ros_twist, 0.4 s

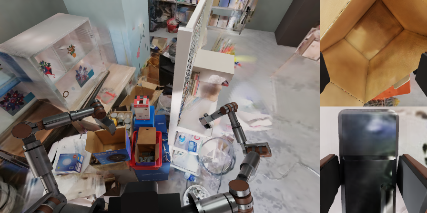R 589 -458 393, 31 15 -94, 42 -91 0, 47. L 469 255 535, 1 0 -100, -63 -78 0, 72. Camera -72 -57 1453, 62 -4 -78, -6 -100 0

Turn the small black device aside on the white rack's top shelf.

right_twist: {linear: {x: 0.000, y: -0.033, z: -0.002}, angular: {x: 0.01, y: 0.00, z: -1.31}}
right_gripper: {position: 0.036}
left_twist: {linear: {x: 0.000, y: 0.000, z: 0.000}, angular: {x: 0.00, y: 0.00, z: 0.00}}
left_gripper: {position: 0.072}
